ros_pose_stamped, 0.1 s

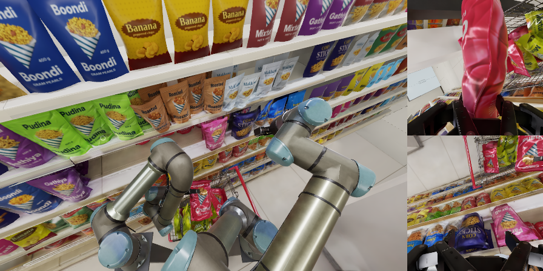R 373 -366 425, 48 0 -87, -1 100 0, 87. L 301 -10 -47, 19 -78 -59, 27 62 -74, 53. Camera -61 -57 972, 63 -3 -77, -7 -100 -2
right_pose: {position: {x: 0.3732, y: -0.3665, z: 0.4249}, orientation: {x: -0.004, y: 0.968, z: 0.000, w: 0.250}}
right_gripper: {position: 0.0873}
left_pose: {position: {x: 0.3007, y: -0.0095, z: -0.0469}, orientation: {x: 0.080, y: 0.888, z: -0.428, w: 0.144}}
left_gripper: {position: 0.0532}

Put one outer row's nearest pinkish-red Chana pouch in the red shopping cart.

left_pose: {position: {x: 0.3014, y: -0.0097, z: -0.0478}, orientation: {x: 0.081, y: 0.889, z: -0.428, w: 0.144}}
left_gripper: {position: 0.0144}
